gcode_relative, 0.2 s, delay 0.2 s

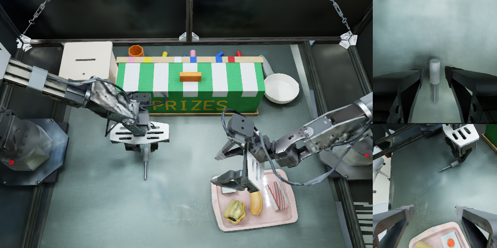R -101 -55 145, -3 76 -65, 92 -22 -31, 63. L -2 136 33, 3 -2 -100, 0 -100 2, 28. Camera -289 26 770, 44 -1 -90, -2 -100 1

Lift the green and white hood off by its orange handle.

T2 G91 G1 X23.2 Y-34.7 Z30.5 A-0.6 B-0.6 C-15.9 S37.8
